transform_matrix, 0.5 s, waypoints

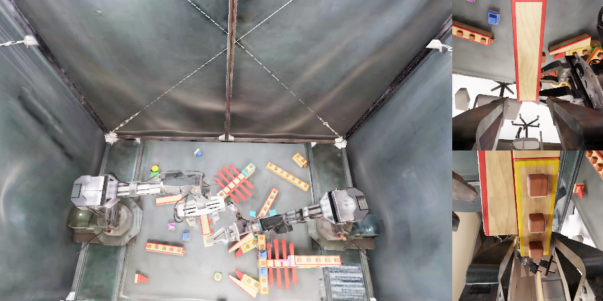R -99 57 207, -29 96 -3, -3 -4 -100, 31. L -54 73 277, -35 -10 -93, 24 -97 1, 46. Camera -220 17 1235, 43 -1 -90, 2 -100 2
right matrix: 0.955 -0.027 -0.294 -0.099 0.293 -0.038 0.955 0.057 -0.037 -0.999 -0.029 0.207; gripper: 0.031
left matrix: 0.904 0.240 -0.354 -0.054 0.220 -0.971 -0.095 0.073 -0.366 0.008 -0.931 0.277; gripper: 0.046

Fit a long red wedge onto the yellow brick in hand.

right matrix: 0.960 0.095 -0.262 -0.090 0.268 -0.053 0.962 0.057 0.078 -0.994 -0.077 0.206; gripper: 0.000
left matrix: 0.906 0.241 -0.348 -0.025 0.224 -0.971 -0.088 0.117 -0.359 0.002 -0.933 0.305; gripper: 0.048
